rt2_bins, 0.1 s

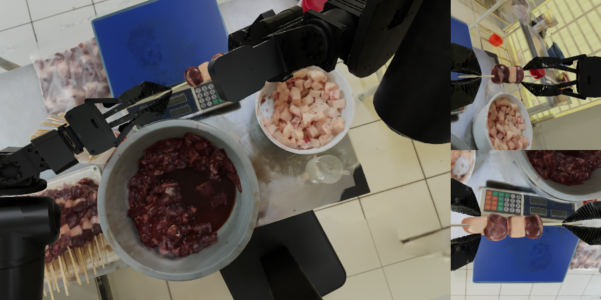R 500 -108 289, 42 24 -88, 91 -3 42, 26. L 506 38 287, 13 -93 -35, -91 3 -42, 3. Camera 327 -6 735, 7 -2 -100, -45 -89 -2

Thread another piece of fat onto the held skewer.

0 128 128 128 128 128 127 192 128 128 128 128 128 128 255
